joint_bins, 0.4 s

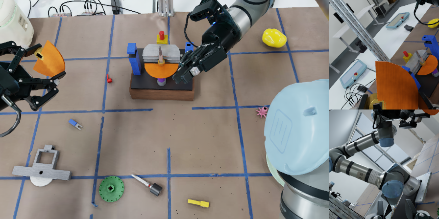R joints 91 -48 56 -11 -47 -133, 478 -47 329, -74 67 -2, 49 51 -71, 33. L joints -64 -67 -137 -16 42 67, 499 241 378, 78 -44 -43, -62 -60 -50, 70. Camera 177 -28 802, 42 4 -91, -1 -100 -5

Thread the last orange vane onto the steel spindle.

128 128 128 128 128 128 97 118 119 127 145 129 126 168
